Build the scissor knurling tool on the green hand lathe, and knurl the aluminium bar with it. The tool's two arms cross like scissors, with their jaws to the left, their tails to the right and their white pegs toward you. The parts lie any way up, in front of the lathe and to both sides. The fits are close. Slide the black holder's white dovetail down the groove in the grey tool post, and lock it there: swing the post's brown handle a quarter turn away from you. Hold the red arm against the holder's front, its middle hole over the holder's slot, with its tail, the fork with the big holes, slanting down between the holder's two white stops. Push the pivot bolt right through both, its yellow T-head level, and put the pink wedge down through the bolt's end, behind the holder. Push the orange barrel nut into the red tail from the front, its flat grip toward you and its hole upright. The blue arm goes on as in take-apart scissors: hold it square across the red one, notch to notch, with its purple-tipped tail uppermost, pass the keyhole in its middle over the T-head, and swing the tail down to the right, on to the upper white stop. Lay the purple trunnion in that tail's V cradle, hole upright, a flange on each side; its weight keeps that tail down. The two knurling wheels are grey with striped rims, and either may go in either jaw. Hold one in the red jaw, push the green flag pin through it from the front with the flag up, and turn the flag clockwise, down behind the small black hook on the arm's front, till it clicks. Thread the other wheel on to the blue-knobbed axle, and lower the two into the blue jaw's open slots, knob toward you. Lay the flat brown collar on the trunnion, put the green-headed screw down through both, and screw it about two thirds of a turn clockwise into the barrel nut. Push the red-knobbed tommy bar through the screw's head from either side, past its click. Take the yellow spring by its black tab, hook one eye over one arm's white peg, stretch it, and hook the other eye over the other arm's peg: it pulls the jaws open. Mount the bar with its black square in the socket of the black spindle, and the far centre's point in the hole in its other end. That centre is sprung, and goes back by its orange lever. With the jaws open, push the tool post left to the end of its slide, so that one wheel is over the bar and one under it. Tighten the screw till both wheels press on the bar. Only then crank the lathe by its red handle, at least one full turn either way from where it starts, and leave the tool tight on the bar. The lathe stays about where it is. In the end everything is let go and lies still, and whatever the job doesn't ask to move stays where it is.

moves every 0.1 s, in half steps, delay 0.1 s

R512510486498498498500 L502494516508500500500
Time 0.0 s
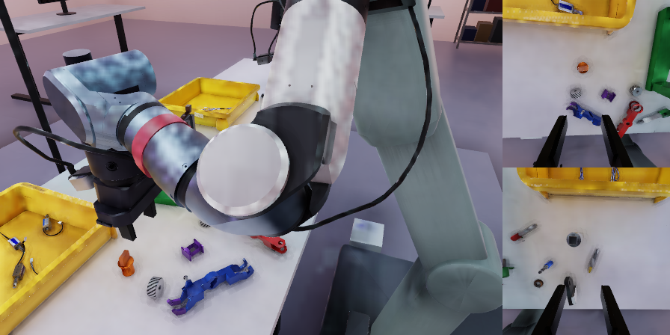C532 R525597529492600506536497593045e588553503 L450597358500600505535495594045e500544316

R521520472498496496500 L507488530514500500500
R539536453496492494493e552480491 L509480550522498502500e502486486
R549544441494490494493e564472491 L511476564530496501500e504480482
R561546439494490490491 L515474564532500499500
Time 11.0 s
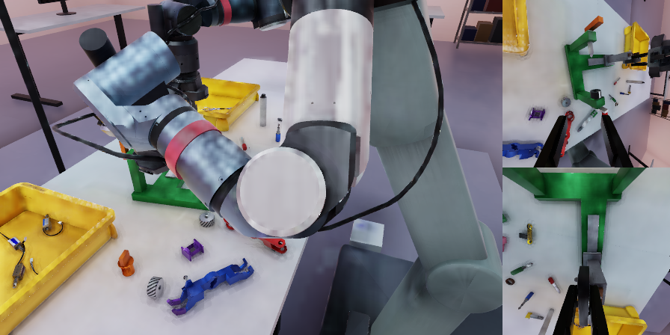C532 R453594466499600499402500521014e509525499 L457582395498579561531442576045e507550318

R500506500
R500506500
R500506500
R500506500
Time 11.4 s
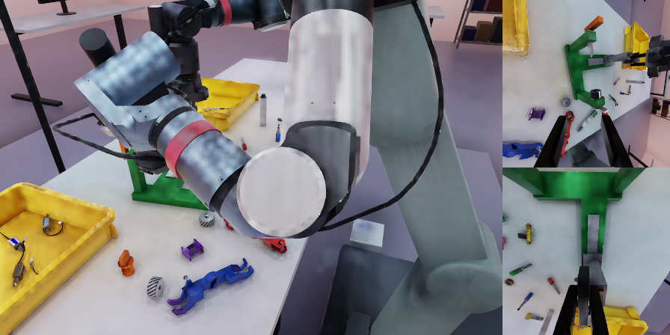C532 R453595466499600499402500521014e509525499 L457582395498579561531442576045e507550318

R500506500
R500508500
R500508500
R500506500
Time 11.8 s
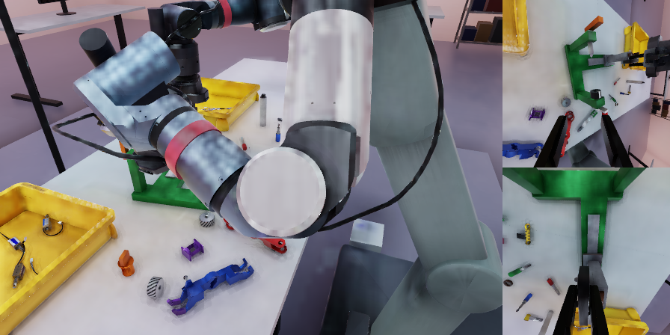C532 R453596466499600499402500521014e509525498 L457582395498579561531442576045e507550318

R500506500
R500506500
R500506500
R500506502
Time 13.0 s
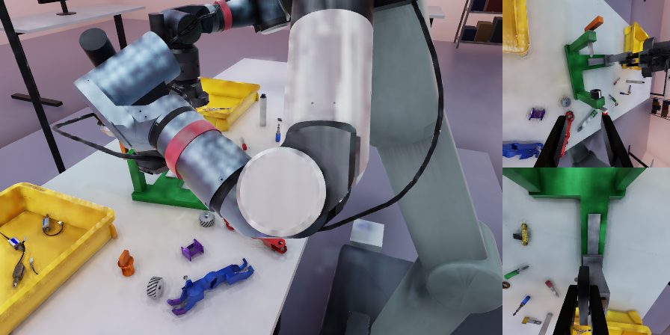C532 R453599466499600499402500521014e510527498 L457582395498579561531442576045e507550318

R500506502
R500506500
R500506500
R500506502
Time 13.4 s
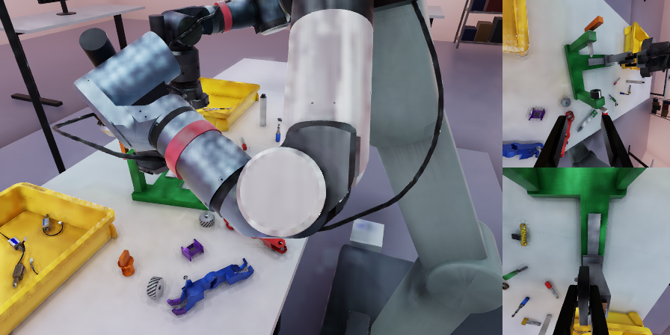C532 R453600466499600499402500521014e510527497 L457582395498579561531442576045e507550318

R500508502
R500508502
R500506502
R500506502
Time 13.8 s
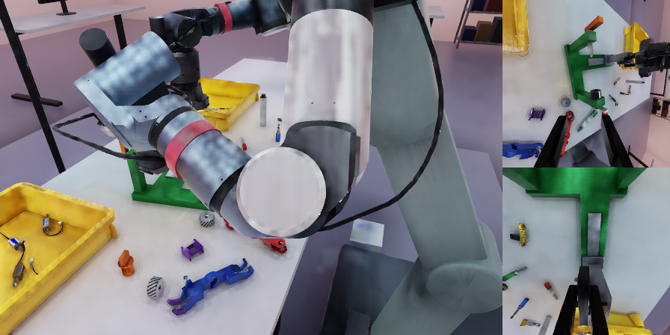C532 R453601466499600499402500521014e510527497 L457582395498579561531442576045e507550318

R500508502502498498490
R500508502
R500504500
R500504500
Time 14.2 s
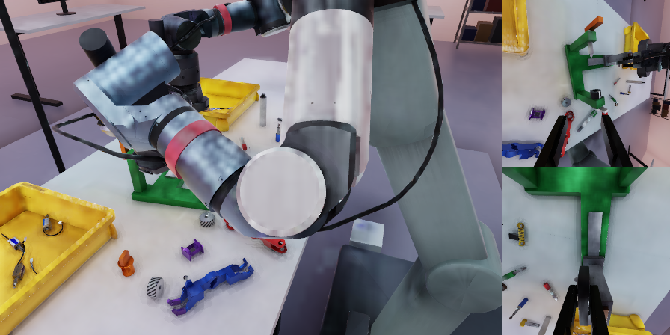C532 R453602466500600499402500520014e509528496 L457582395498579561531442576045e507550318

R500504500
R500506500
R500506500
R500506500
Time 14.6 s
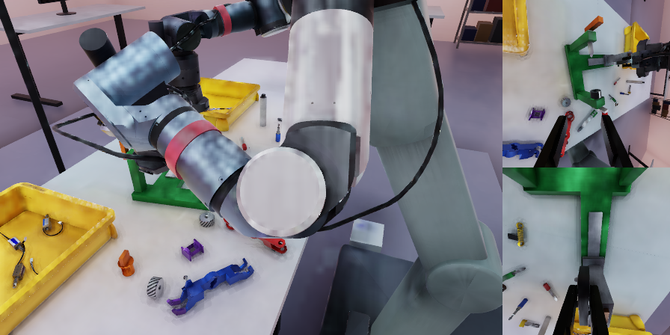C532 R453603466500600500402500520014e509528496 L457582395498579561531442576045e507550318

R500506500
R500506502
R500506500
R500508500
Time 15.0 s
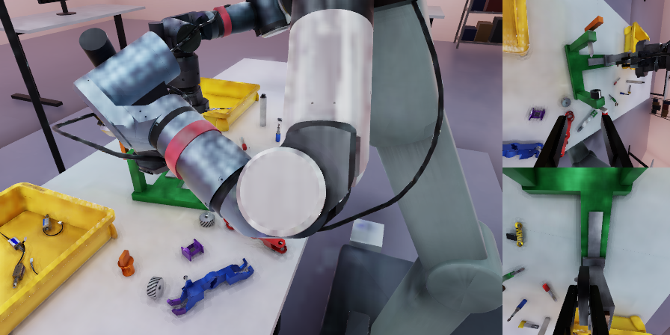C532 R453604466500600500402500520014e509528496 L457582395498579561531442576045e507550318

R500508500
R500500500
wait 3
R500500500500500500514
R500500500500500500510
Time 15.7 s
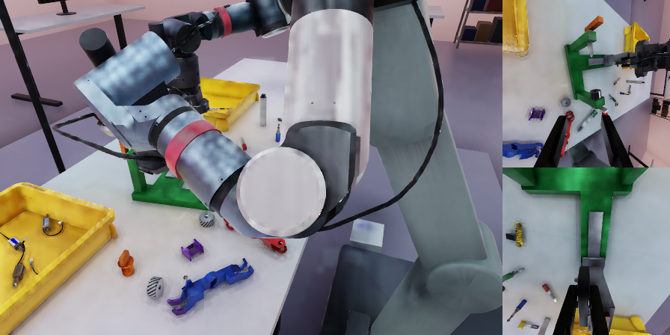C532 R453604466500600500402500520015e509528496 L457582395498579561531442576045e507550318

R500500500500500500507
hold
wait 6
R500478500
R500456500
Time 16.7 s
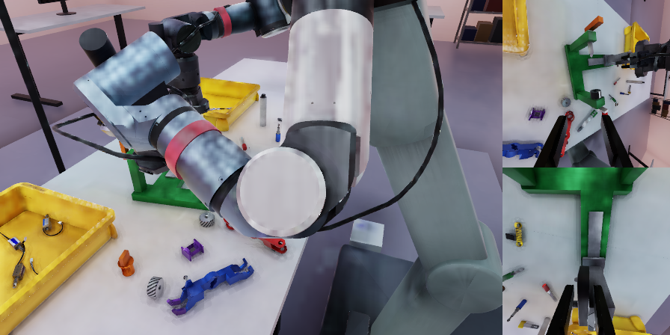C532 R454603466501600500402501520024e509528496 L457582395498579561531442576045e507550318

R494456500500514504500
R496468500500526504500
R498478500500532504500
R496482502502534506500
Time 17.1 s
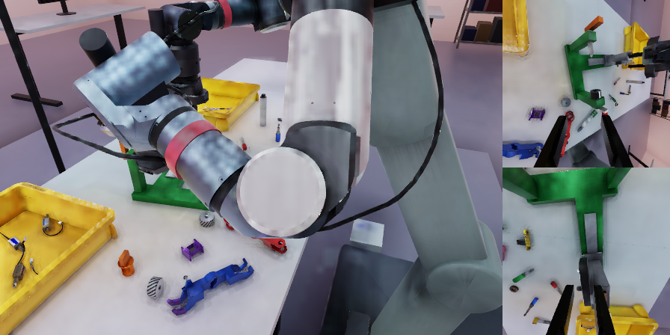C532 R453596466499600500406499534024e510526498 L457582395498579561531442576045e507550318

R500486502502534504500
R502486500500536504500
R500486500500536504500
R500488502502536504500
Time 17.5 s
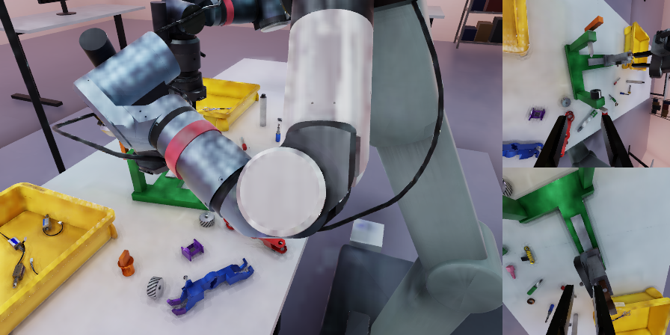C532 R453592466496600502419495558024e510526499 L457582395498579561531442576045e507550318

R500488502502536504500
R500486500500534504500
R500486500500534506500
R500486502502536506500
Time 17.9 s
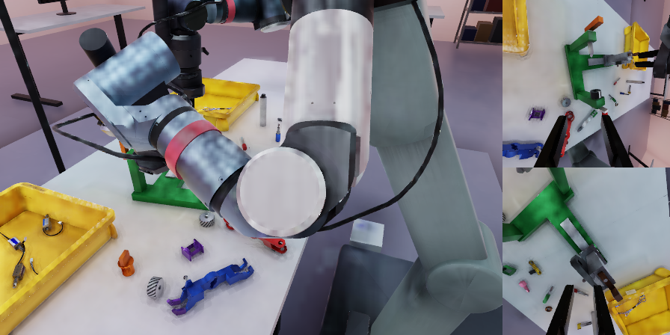C532 R453589466493600504438492578024e510526500 L457582395498579561531442576045e507550318

R502488502502536504500
R500486498500536504500
R500486498500534504500e494484504
R500488498500534504500e494480504
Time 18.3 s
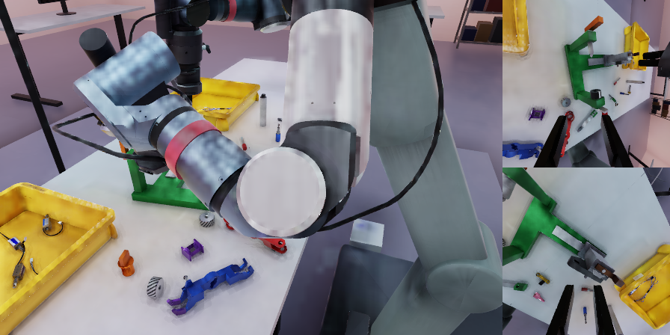C532 R453587466491599507463490592024e510526500 L457582395498579561531442576045e507550318

R496486504502534506500
R498490504502536506500
R498494506502536504500
R500498506500534504500
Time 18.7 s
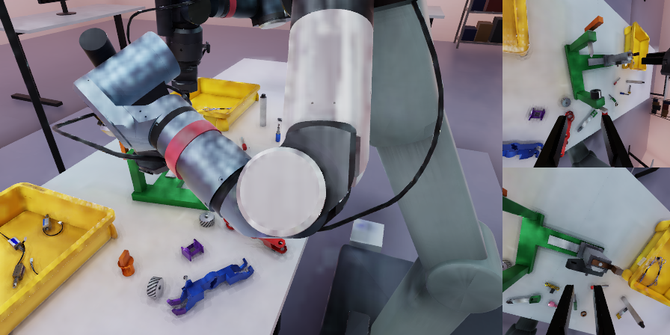C532 R453584467490599511491488599024e510524500 L457582395498579561531442576045e507550318

R498502510500536504500e496488504
R498506512502536504500e496484504
R494502518504534506500
R496504514502534506500
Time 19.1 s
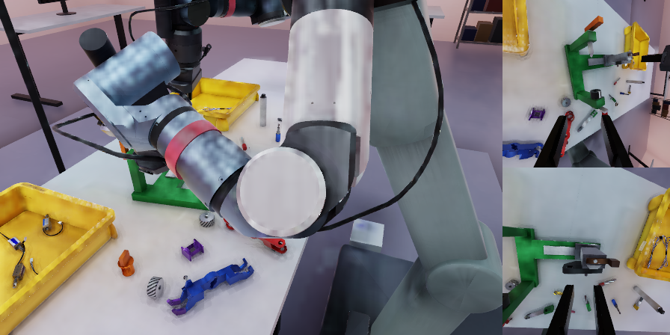C532 R453585469490598514518488598024e509523500 L457582395498579561531442576045e507550318

R498506514500536504500
R498506512500536504500
R498506512502536504500e496490498
R500508512500536504500e494486500
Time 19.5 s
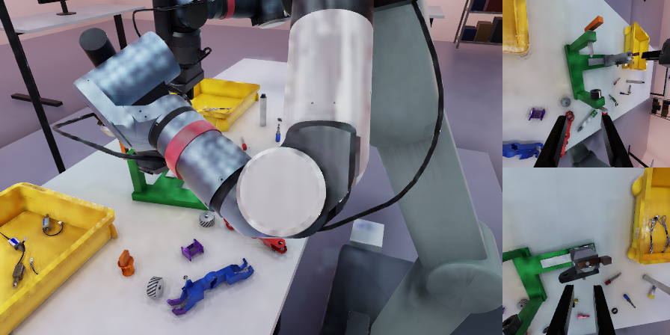C532 R452586472491598518545488588024e509523499 L457582395498579561531442576045e507550318

R496502516502536504500
R496504516502536504500
R496504510502536506500
R498504512500536504500
